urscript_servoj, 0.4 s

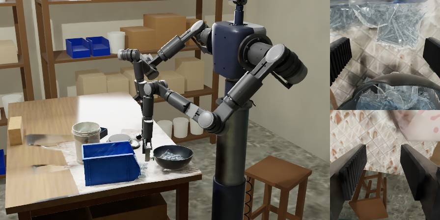R joints -42 74 53 -95 52 128 39, 403 -229 154, -15 -1 -99, 18 -98 -2, 38. L joints -130 -99 155 -77 -29 101 -59, 500 82 61, 6 1 -100, -14 -99 -2, 73. Camera 973 1687 908, -31 -89 -34, -94 33 0
servoj([-0.7323, 1.2844, 0.9254, -1.6516, 0.9073, 2.2415, 0.6736]) # right
rq_move(126) # right
servoj([-2.2618, -1.7353, 2.7015, -1.3486, -0.4984, 1.7602, -1.0284]) # left
rq_move(5) # left

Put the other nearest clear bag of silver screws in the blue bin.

rq_move(120) # right
servoj([-2.2351, -1.7874, 2.6768, -1.2631, -0.4504, 1.7204, -1.0282]) # left
rq_move(1) # left
